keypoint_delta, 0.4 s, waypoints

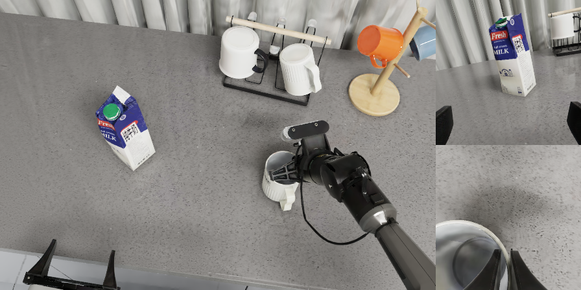R 186 778 388, -13 85 50, 97 0 26, 8. L -232 746 191, 13 1 99, 98 17 -13, 100. Camera 866, 1 87 49, 100 -2 0

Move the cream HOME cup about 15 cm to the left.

R498500499503497504490497501
